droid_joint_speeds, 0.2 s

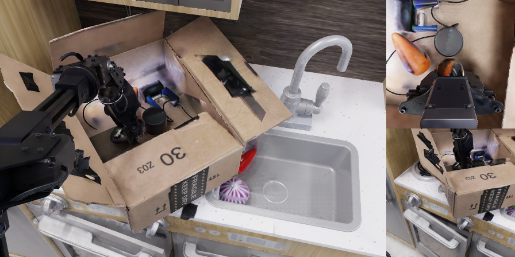R joints 10 29 -1 -8 56 52, 398 56 74, 12 -10 -99, -61 -79 0, 39. Camera 27 -161 624, 58 15 -80, 26 -97 0

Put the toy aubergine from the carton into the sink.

[-0.11, -0.45, -0.10, -0.04, 0.54, -0.13, 1.00]
